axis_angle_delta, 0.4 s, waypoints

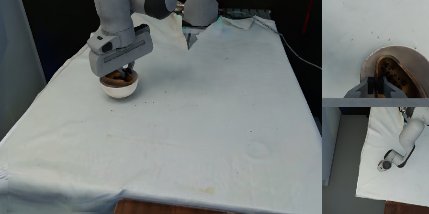R 552 -203 64, -10 6 -99, 74 -67 -11, 6. Camera 1298 24 516, -78 -13 -61, -15 99 -1

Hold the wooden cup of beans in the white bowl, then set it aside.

position: 0.4 0.3 -1.3; rotation: 0.17 -0.62 -0.77 1.9; gripper: 0.4
